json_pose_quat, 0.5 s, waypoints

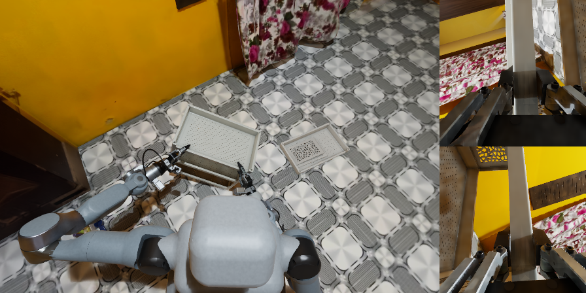R 397 -57 407, 90 42 14, -3 -26 97, 22. L 460 192 478, 70 -69 -17, 4 28 -96, 22. Camera 7 14 1444, 43 2 -90, 2 -100 -2
{"right": {"position": [0.397, -0.057, 0.407], "rotation": [0.332, 0.411, 0.511, 0.678], "gripper": 0.022}, "left": {"position": [0.460, 0.192, 0.478], "rotation": [0.315, -0.214, 0.735, -0.560], "gripper": 0.022}}

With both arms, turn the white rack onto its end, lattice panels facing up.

{"right": {"position": [0.481, -0.109, 0.365], "rotation": [0.287, 0.543, 0.309, 0.727], "gripper": 0.000}, "left": {"position": [0.507, 0.094, 0.538], "rotation": [0.411, -0.149, 0.808, -0.394], "gripper": 0.000}}
